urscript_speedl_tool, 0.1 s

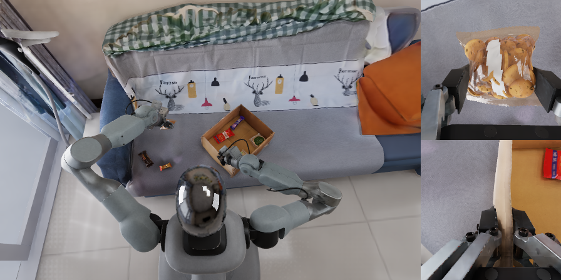R 26 1222 527, -49 73 48, 72 3 69, 11. L -268 1134 686, 14 92 37, 94 0 -35, 61. Camera 1313, -1 89 46, 100 1 0

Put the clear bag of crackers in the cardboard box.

speedl(in_tool([-0.011, -0.070, -0.009, 0.42, -0.02, -0.48]), a=5) # right
rq_move(255) # right
speedl(in_tool([0.041, 0.144, 0.019, -0.09, 0.01, 0.22]), a=5) # left
rq_move(116) # left
